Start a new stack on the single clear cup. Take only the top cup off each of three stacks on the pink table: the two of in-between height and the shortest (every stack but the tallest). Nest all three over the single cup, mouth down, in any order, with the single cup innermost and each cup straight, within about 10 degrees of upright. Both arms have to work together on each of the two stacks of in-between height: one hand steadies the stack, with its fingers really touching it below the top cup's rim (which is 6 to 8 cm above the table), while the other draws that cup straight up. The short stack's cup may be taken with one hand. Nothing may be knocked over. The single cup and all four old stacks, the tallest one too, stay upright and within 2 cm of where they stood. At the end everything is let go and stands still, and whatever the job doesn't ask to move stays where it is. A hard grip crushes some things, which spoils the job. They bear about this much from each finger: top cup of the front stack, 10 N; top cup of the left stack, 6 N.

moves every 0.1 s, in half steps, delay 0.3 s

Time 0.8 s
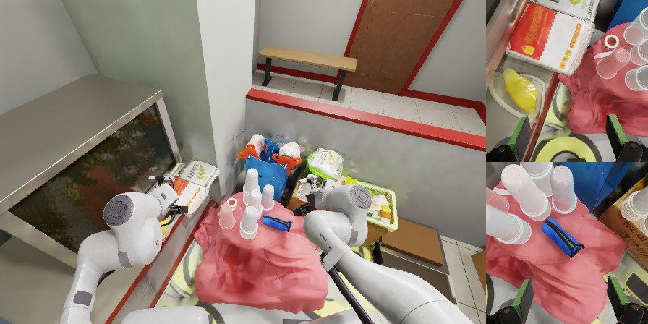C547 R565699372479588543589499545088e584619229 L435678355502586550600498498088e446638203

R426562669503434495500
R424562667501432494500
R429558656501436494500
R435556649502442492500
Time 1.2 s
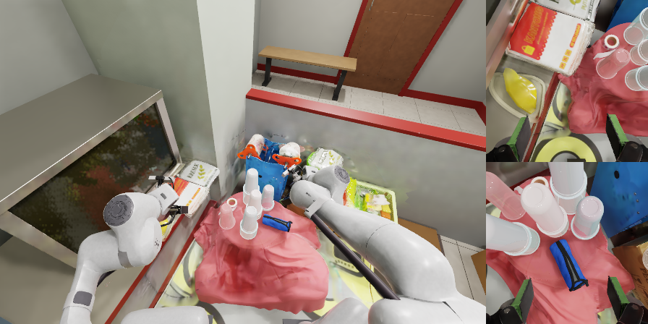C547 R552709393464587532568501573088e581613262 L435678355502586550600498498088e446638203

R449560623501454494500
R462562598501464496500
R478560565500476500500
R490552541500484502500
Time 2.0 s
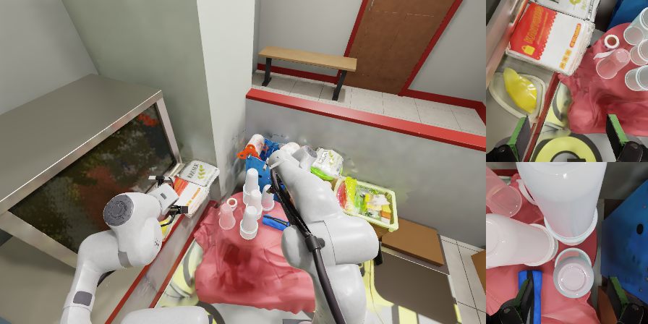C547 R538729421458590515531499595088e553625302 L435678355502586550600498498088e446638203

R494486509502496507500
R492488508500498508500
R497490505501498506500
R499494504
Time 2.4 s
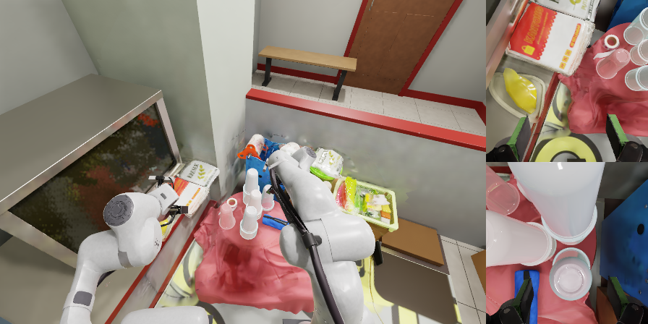C547 R538731422458590515530498595088e552626304 L435678355502586550600498498088e446638203

hold
hold
R496502499
hold
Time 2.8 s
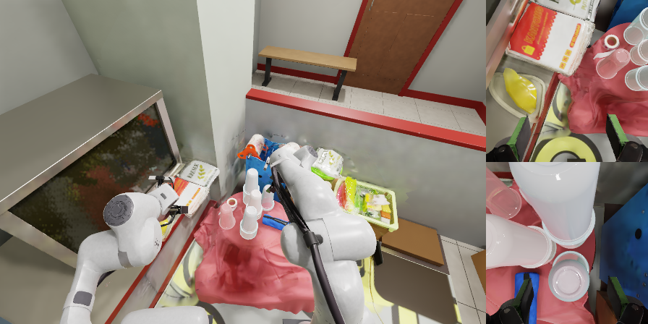C547 R537729423455588515529499596088e553626304 L435678355502586550600498498088e446638203

hold
hold
hold
R502518500
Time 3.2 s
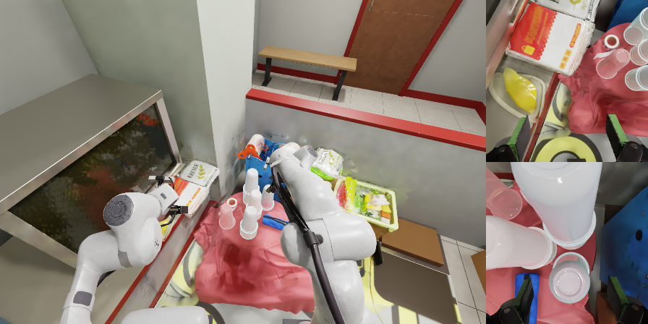C547 R537729423455588515529499596088e553626304 L435678355502586550600498498088e446638203

R500534500
R500554500
R500570500
R502568500
R504560501
R504536499
R504516499
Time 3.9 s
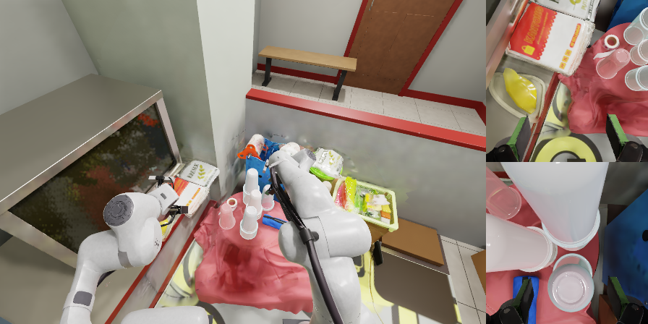C547 R536735423454588514528500596088e552628307 L435678355502586550600498498088e446638203

R504502501
R504498501
R504498501
hold
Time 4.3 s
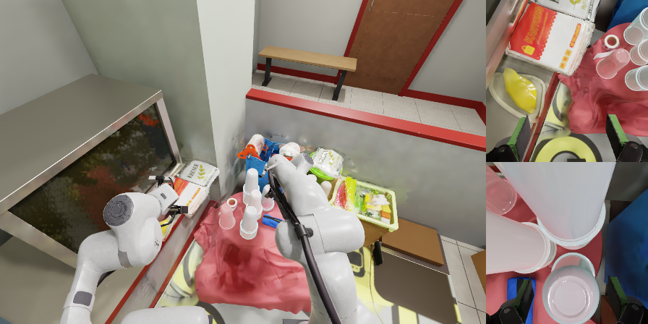C547 R536742422455588513528501596088e551631309 L435678355502586550600498498088e446638203

R501498496
R499498494
R500498492
R500496492
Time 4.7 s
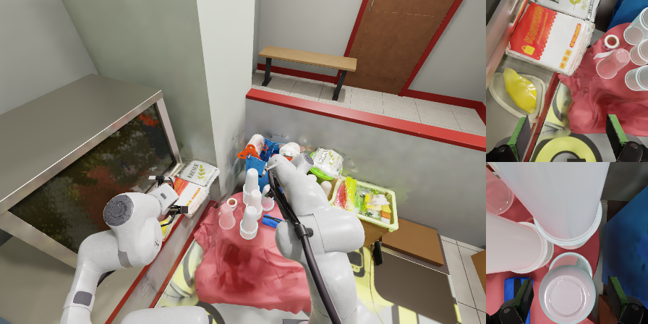C547 R536742423455588514529499596088e551631309 L435678355502586550600498498088e446638203

R499496494
R499494496
R499494496
R499494498
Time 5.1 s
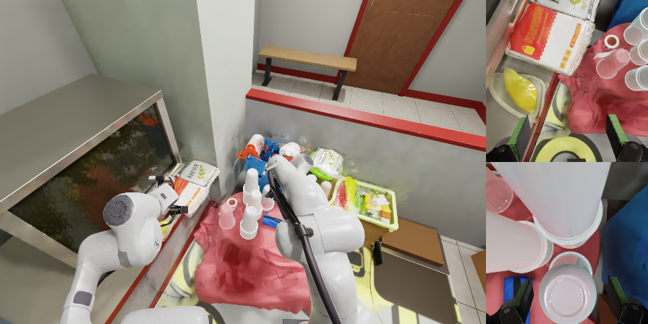C547 R536742423456588515529499596088e551630309 L435678355502586550600498498088e446638203

hold
hold
hold
hold
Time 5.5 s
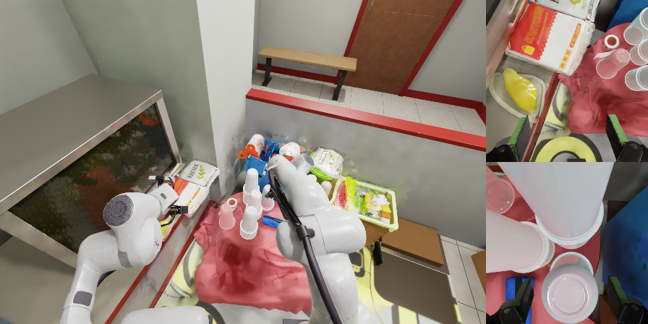C547 R536741423455588515529499596088e551630309 L435678355502586550600498498088e446638203

hold
R502502500500500500473
R502502500500500500473
R502500500500500500474
R500500502500500500489
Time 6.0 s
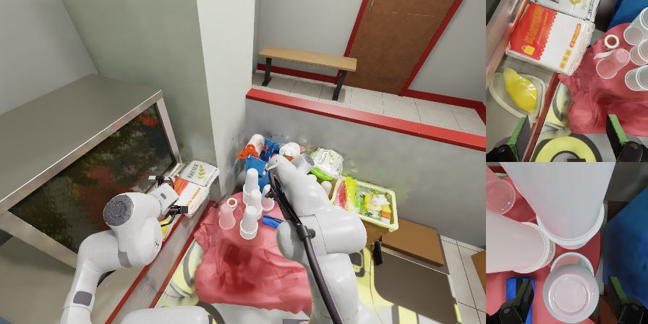C547 R536741422455588515529499596087e551630308 L435678355502586550600498498088e446638203

hold
hold
R500486502
R501474502
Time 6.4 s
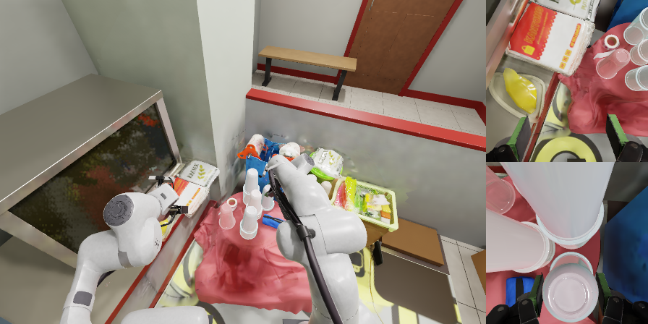C547 R536741422455588515529499596064e551630308 L435678355502586550600498498088e446638203

R501448502
R502424500
R502396499
R503376495495500497500
R506356493493502496500
R506344491493502496500
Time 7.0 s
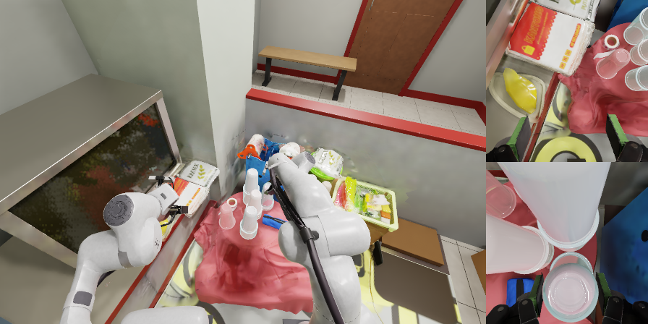C547 R536735423454587517529497596064e553628306 L435678355502586550600498498088e446638203

R506350491493502496500
R506360491493502496500
R505382487493502494500
R506400485493502494500
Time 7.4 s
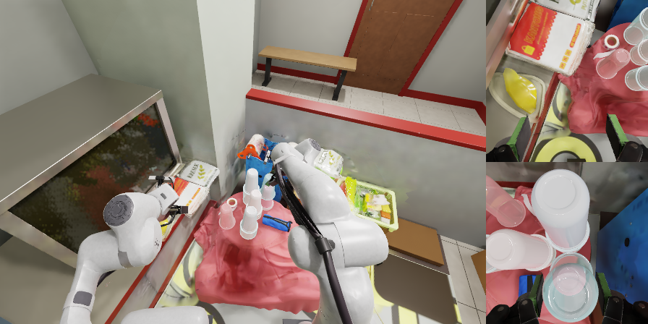C547 R536714423453587517528497596064e557622299 L435678355502586550600498498088e446638203

R504416468492502492500
R503422453492504492500
R498426440492504492500
R492426430493504494500
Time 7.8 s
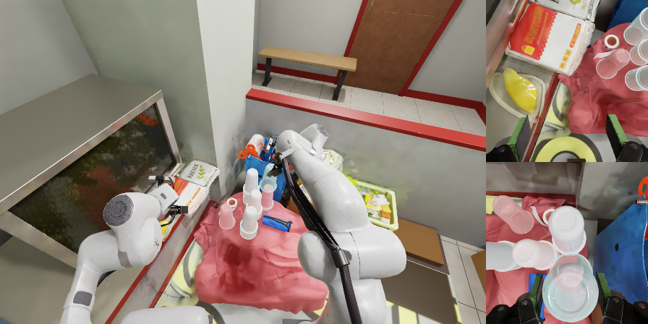C547 R535695422452586517528496596064e561619293 L435678355502586550600498498088e446638203

R481440427493502496500
R473456427493502496500
R458478436493504496500
R445492445493504494500
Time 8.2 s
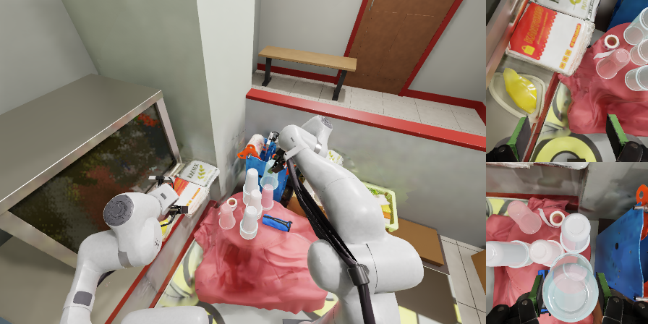C547 R534683416453587517528496596064e565616286 L435678355502586550600498498088e446638203

R424510457493504494500
R409520467496504493500
R390530471496506493500
R375536471496506493500
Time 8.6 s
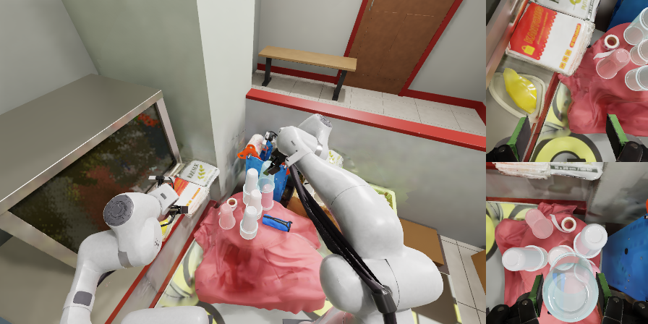C547 R528677409452587515527498596064e568613280 L435678355502586550600498498088e446638203

R365544469498506493500
R364554469498506493500
R376566468498506491500
R390576471498506491500
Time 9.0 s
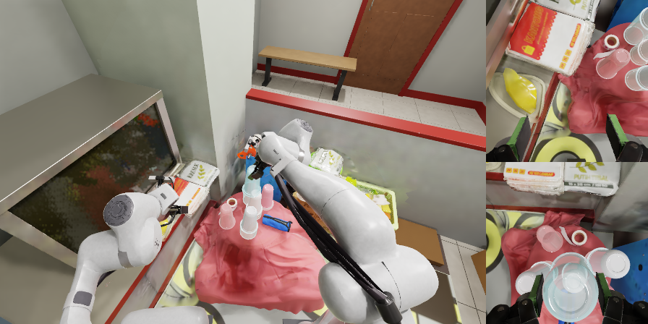C547 R508680403452586514527499596064e566613278 L435678355502586550600498498088e446638203

R411576478498506491500
R426574484498506491500
R445566491498508493500
R456560495498508493500
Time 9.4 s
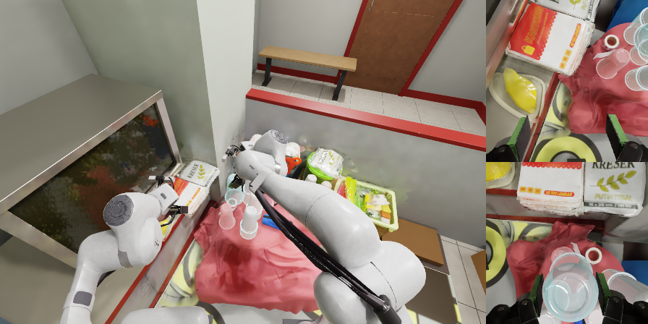C547 R487688396452586514526499596064e562613278 L435678355502586550600498498088e446638203

R473554502497508495500
R482550506497506495500
R491538510497506497500
R493526511497506497500
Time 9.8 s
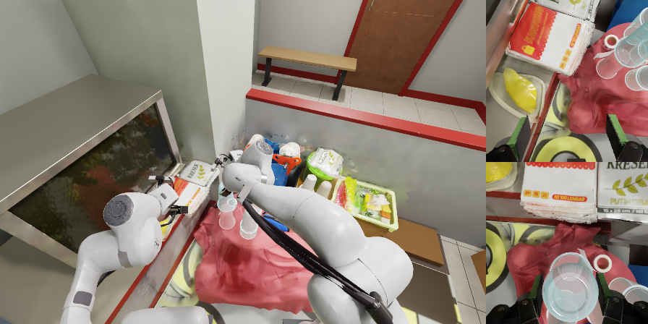C547 R478696393453587515527498596064e559614279 L435678355502586550600498498088e446638203

R491518510496506499500
R491512510498506500500
R491512510498506500500
R491512510498506500500
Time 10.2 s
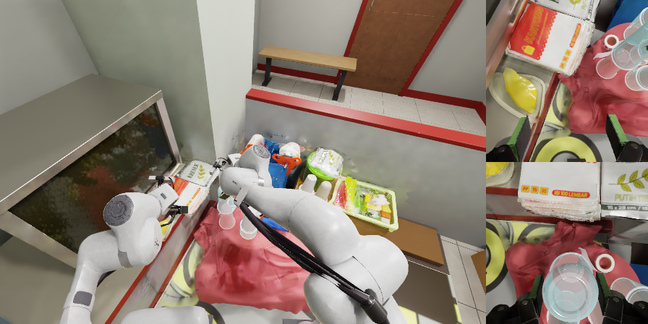C547 R478700392455588515527498596064e558614280 L435678355502586550600498498088e446638203

R492512508
R492510508
R496504507
R498498508
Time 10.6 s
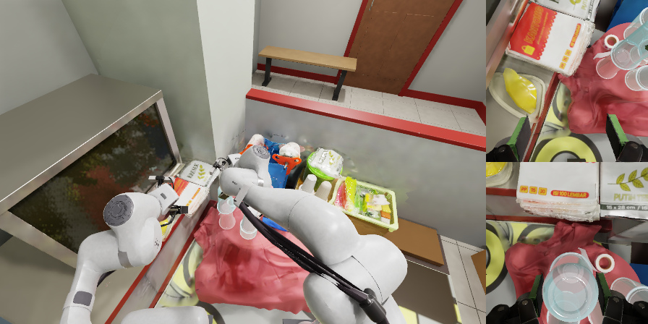C547 R477701392455588515528498596064e557614280 L435678355502586550600498498088e446638203

R500494508
R501492506
R500496502
hold
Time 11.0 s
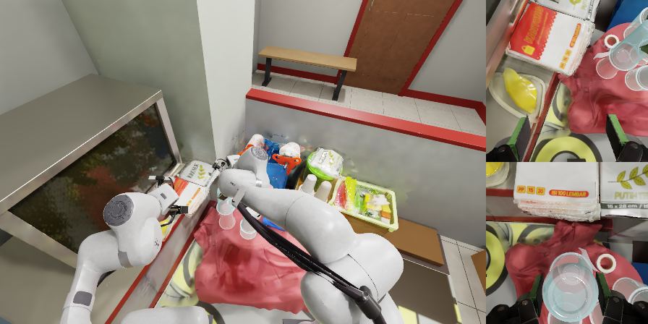C547 R477702393455588515530499596064e556615281 L435678355502586550600498498088e446638203

hold
hold
hold
hold
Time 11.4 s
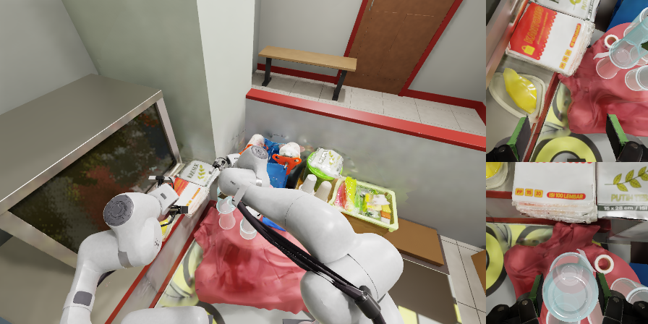C547 R477702394455588516530498595064e556615281 L435678355502586550600498498088e446638203

hold
hold
hold
hold
R500508502
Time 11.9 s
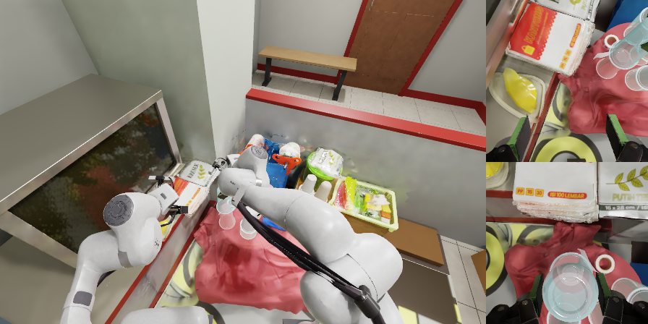C547 R477702394455588515530498596064e556615281 L435678355502586550600498498088e446638203

R500518502
R500524502
R500526502
R501526502
R501526502
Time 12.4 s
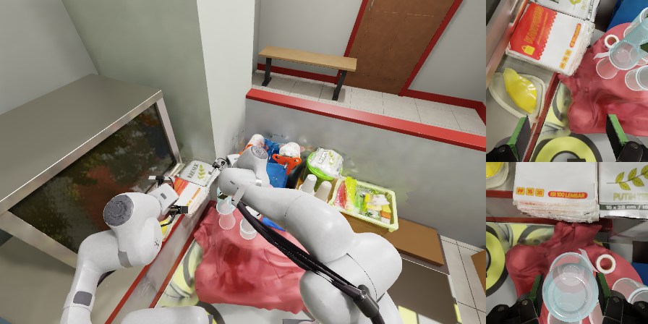C547 R476703393455588515530499595064e556615281 L435678355502586550600498498088e446638203

R503528505
R505532503505496503500
R506542501505496503500
R510550500505498503500
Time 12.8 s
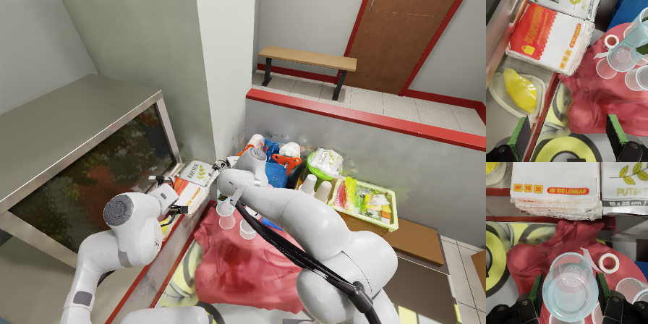C547 R476706393456589513531501595064e554616283 L435678355502586550600498498088e446638203

R514560501508498502500
R515566499508498502500
R513574497506498501500
R511578497506498501500
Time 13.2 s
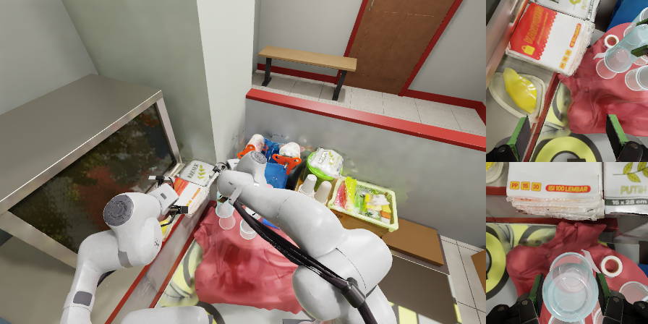C547 R476711394454588513530502595064e553617284 L435678355502586550600498498088e446638203

R509578496506498501500
R511578498506496499500
R511570498506496499500
R511560498506498499500
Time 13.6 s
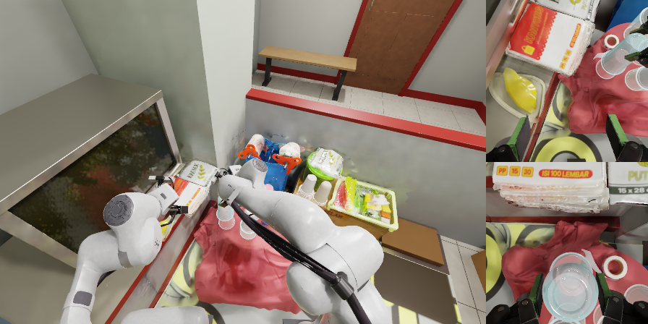C547 R476721394453587513530502595064e550618287 L435678355502586550600498498088e446638203

R511546498506498499500
R511534497507498498500
R511520497506498499500
R511510497506498499500
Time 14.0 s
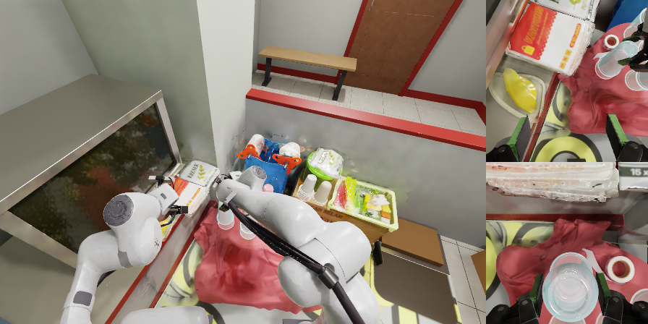C547 R476731394452587513530502595064e546620290 L435678355502586550600498498088e446638203

R511504497506498499500
R513504497506498499500
R512504495506498499500
R512504495504498499500
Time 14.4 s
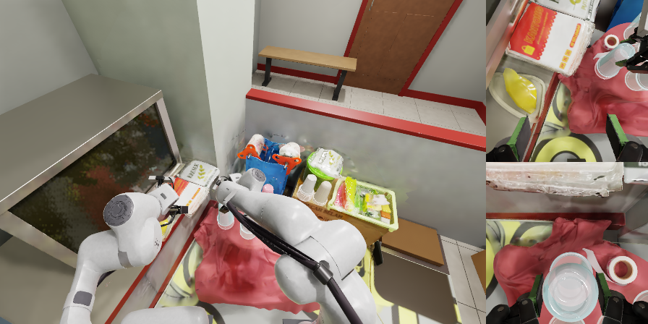C547 R476734394452587514530502595064e545621292 L435678355502586550600498498088e446638203

R510504492
R508500494
R506496493
R503492495
